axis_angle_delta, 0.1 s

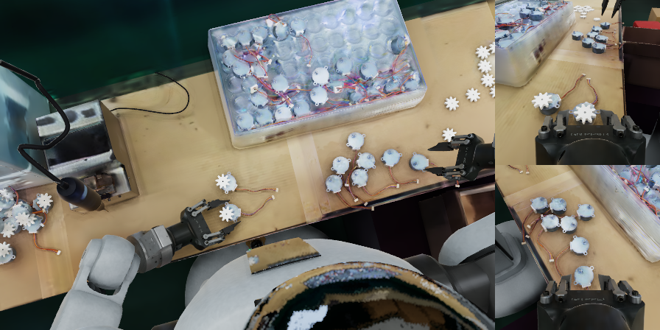R 193 -404 52, 24 40 -89, 85 -52 0, 45. L 195 44 14, 19 -80 -57, -97 -23 0, 52. Camera 97 34 1014, 19 -5 -98, -25 -97 0

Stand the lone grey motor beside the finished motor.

right position: 0.2 0.5 -1.8; rotation: 0.48 0.13 -0.87 0.5; gripper: 4.5
left position: 0.0 0.0 -0.1; rotation: 0.01 0.00 -1.00 0.5; gripper: 6.2
